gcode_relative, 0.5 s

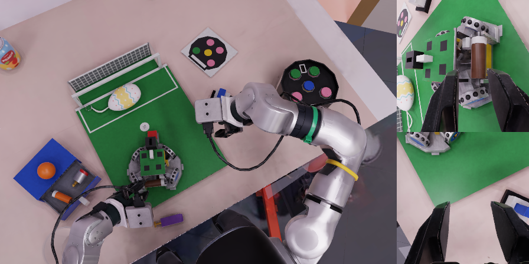R 303 -141 156, 22 34 -91, 90 -44 6, 41. L 280 74 77, 25 -76 -60, -71 28 -65, 27. Camera 93 36 915, 27 -17 -95, -52 -85 0

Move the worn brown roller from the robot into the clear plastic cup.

T1 G91 G1 X-7.2 Y7.2 Z-6.7 A1.5 B2.2 C0.6 S41.4
T2 G91 G1 X-4.5 Y1.1 Z-7.9 A1.9 B0.3 C-1.6 S28.3
